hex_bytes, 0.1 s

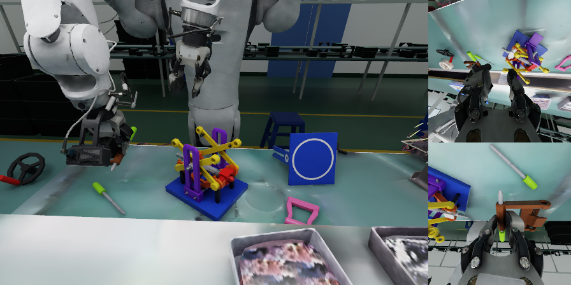R -233 268 433, 3 97 24, -100 2 6, 18. L -71 139 518, -23 97 1, 95 22 -21, 33. Camera 394, 0 49 87, 100 0 0

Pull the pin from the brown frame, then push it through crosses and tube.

8227D47BF7F67E375BFFF7C37508138387DC76ABB3
